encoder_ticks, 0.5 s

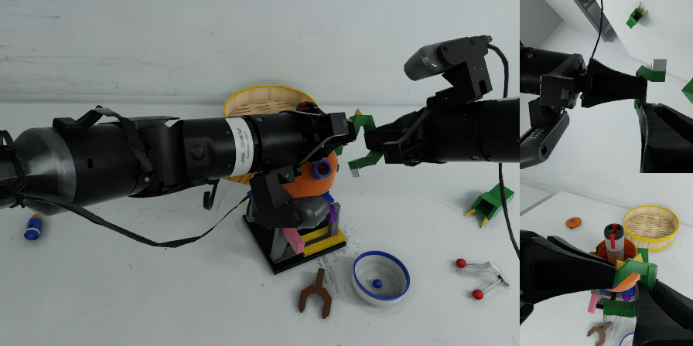R joints 11 80 -59 50 30 -55, 374 -128 249, 64 54 -55, 59 -80 -11, 14. L joints -36 98 -68 67 -27 77, 361 -78 261, 48 -85 -23, 55 50 -67, 11. Camera 14 19 515, 74 -1 -67, 0 -100 1
2177,2955,1372,2622,2387,1425,14,1642,3166,1270,2812,1745,2927,11

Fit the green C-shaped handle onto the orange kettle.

2176,2952,1370,2618,2391,1430,25,1641,3166,1268,2813,1747,2926,0
